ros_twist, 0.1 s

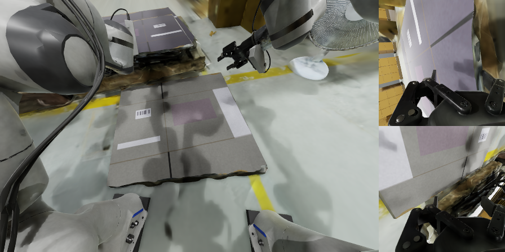R 719 -96 263, 19 71 -67, -26 70 67, 88. L 860 453 274, 82 2 -57, -57 -1 -82, 87. Camera 125 10 605, 49 9 -86, 10 -99 -5

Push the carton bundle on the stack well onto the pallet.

right_twist: {linear: {x: 0.002, y: -0.002, z: 0.001}, angular: {x: 0.00, y: 0.00, z: 0.00}}
right_gripper: {position: 0.088}
left_twist: {linear: {x: 0.121, y: 0.053, z: 0.003}, angular: {x: 0.00, y: 0.03, z: 0.15}}
left_gripper: {position: 0.087}
